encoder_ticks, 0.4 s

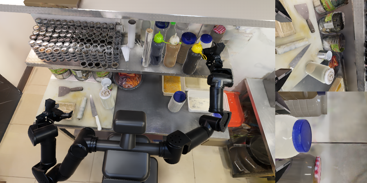R joints -60 -53 21 -75 -56 33 14, 698 -438 459, 97 26 0, 26 -97 0, 107. L joints 36 28 74 -152 26 76 -67, 254 439 225, 74 -30 -60, -36 -93 2, 107. Camera -165 -45 1275, 49 2 -87, 7 -100 2
1366,1440,2289,1195,1408,2420,2212,107,2456,2369,2893,315,2349,2914,1289,107

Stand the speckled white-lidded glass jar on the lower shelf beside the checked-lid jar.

1430,1384,2248,1123,1352,2428,2191,107,2456,2369,2893,315,2349,2914,1289,107
